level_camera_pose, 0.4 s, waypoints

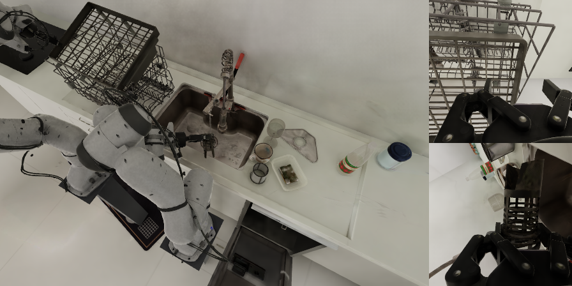R -32 1010 620, 98 14 14, -19 87 45, 66. L -765 732 982, 22 87 44, -88 -2 47, 89. Camera 1370, 0 86 51, 100 0 0
R492753405598514514481587545066 L309683495522587544412498547089

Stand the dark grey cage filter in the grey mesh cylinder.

R518725383598484490517564574025
